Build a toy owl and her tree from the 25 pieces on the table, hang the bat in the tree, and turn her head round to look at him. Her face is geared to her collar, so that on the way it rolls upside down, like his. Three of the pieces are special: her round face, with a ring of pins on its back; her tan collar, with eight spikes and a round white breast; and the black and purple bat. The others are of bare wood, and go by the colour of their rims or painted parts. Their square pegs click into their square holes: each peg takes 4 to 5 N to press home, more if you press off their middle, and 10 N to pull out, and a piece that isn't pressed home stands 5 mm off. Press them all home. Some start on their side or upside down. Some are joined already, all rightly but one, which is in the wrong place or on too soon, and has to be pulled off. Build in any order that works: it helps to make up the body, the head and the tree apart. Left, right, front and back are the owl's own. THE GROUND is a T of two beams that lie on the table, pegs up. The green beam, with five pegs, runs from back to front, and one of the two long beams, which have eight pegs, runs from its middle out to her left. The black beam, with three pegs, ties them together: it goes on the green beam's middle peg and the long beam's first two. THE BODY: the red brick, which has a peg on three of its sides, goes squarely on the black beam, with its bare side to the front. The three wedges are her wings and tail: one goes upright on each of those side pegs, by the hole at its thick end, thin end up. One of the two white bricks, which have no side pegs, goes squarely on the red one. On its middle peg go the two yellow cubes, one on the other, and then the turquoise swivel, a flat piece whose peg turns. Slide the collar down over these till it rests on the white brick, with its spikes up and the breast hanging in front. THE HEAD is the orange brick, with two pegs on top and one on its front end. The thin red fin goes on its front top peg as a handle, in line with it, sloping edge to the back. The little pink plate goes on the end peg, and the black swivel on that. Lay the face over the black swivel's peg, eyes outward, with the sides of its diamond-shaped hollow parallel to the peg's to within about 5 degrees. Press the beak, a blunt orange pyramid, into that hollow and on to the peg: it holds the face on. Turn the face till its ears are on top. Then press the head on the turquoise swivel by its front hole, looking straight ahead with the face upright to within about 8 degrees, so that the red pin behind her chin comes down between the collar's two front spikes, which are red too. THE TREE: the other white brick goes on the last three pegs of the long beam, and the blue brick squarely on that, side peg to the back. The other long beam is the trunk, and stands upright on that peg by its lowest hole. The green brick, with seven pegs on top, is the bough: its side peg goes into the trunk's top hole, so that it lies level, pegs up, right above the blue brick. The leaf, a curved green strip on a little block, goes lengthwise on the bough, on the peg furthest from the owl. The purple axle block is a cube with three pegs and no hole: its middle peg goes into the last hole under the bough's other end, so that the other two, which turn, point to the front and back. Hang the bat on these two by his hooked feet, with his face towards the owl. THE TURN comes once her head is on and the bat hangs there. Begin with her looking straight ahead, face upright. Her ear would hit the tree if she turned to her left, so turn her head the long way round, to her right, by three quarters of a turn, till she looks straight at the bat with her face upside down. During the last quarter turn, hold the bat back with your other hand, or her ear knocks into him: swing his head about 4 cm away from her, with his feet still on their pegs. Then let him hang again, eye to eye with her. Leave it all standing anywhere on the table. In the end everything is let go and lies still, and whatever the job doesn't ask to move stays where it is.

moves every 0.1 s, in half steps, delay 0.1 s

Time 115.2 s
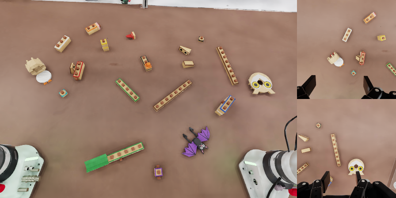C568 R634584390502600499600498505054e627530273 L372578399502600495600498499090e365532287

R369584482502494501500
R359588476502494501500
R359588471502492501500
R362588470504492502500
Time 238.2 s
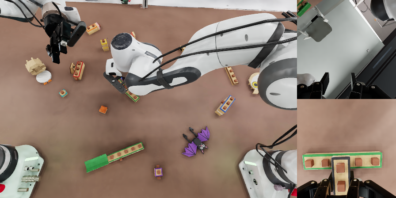C568 R479693349502600504428499570032e576572303 L427612335532491406569434530046e365555318

R502498501
hold
hold
R497502501
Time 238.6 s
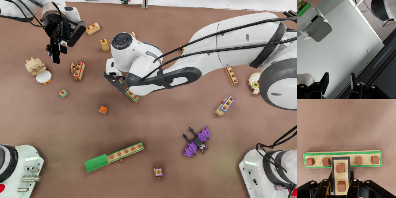C568 R480693350503600505428499570032e576571302 L427612335532491406569434530046e365555318

R497504501
R497506501
R496508500
R496508500
R496510498
R496512498
R496514500
R496516500
R496516500
R498516499
R498516499
R498516499
R498516499
R498516499
R498516499
R498516499
R498516499
R494510499
R490502498496500503490
R488502497
R488504497
R488504497
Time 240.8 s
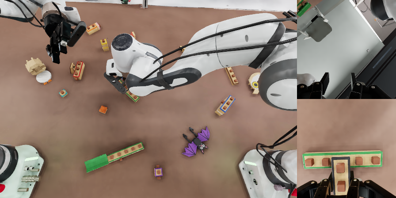C568 R480694350502600505428498570032e576571302 L427612335532491406569434530046e365555318

R488504497
R490504498496502503490
R491504500496504503490
R494504504
R497504505497502501490
R501506507498500499490
R506508507498496499490
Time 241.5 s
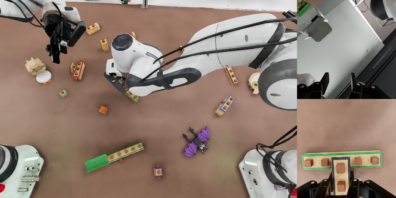C568 R479694350502600505429498570032e576572302 L427612335532491406569434530046e365555318

R506508505
R508510502497496496490
R510510498497498496490
R509512495497500496490
R508512493
R505512489495500497490
R502512492496498498490
R497504496
R496498500
R495498502
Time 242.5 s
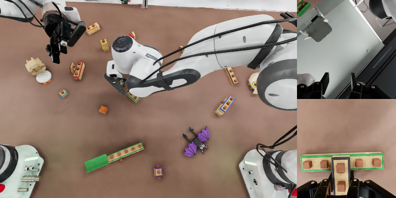C568 R480695349503600505429499570032e576572302 L427612335532491406569434530046e365555318

R496498503
R500498504
R500498504
R500498504
R500498504
R500498504
R500498504
R500498504
R498498504
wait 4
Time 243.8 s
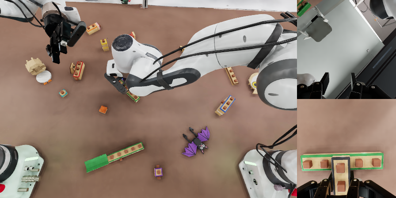C568 R480695350503600505428499570032e576572303 L427612335532491406569434530046e365555318

hold
hold
hold
hold
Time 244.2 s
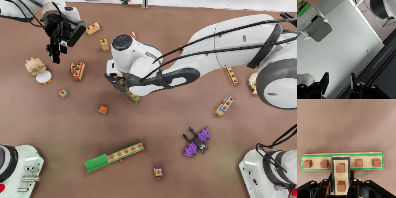C568 R480695350503600504428499569032e576573303 L427612335532491406569434530046e365555318

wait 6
R501506498
R503514499
R505520498
R506524496498500499490
R508528497
R509532495
R511532496499500497490
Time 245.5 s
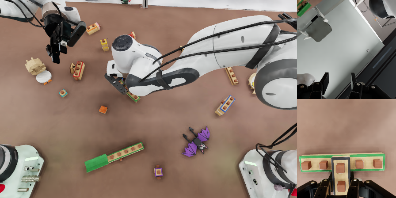C568 R480697349503600503428500570032e575574303 L427612335532491406569434530046e365555318

R511536496
R511540494
R514544493
R514548493
R514550493497500496490
R517552492
R517554492
R517554492
R517554492
R517554492
R517554492
R517554492
R517554492
R517554492
R517554492
R511538494
R505522498498500499490
R503510499
R499500502500500500490
R499496502
R499490502
R499478502
R500466500
R506452496500496500490
R517440492501492498490
